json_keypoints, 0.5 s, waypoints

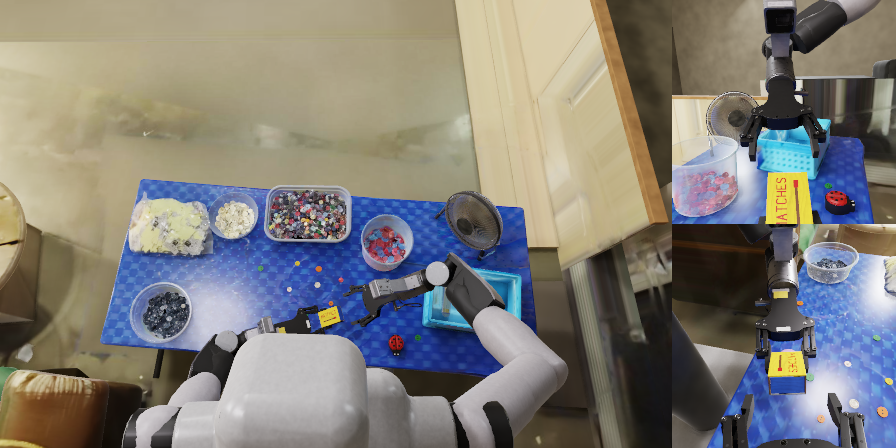R 269 -82 188, -22 83 -51, 97 24 -3, 70. L 247 -5 142, 26 -96 -9, -97 -26 0, 42. Camera 58 -22 1419, 34 -2 -94, -2 -100 1
{"right": {"points": [295.8, -181.6, 248.5, 225.4, -92.4, 189.2, 312.7, -70.7, 186.5]}, "left": {"points": [216.3, 110.0, 152.9, 217.5, -13.5, 142.0, 277.2, 2.6, 142.2]}}

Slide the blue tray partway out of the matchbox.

{"right": {"points": [294.2, -181.8, 244.2, 223.7, -92.9, 184.5, 311.0, -69.5, 184.6]}, "left": {"points": [215.9, 109.6, 152.8, 237.4, -8.3, 142.0, 256.7, -3.1, 142.0]}}
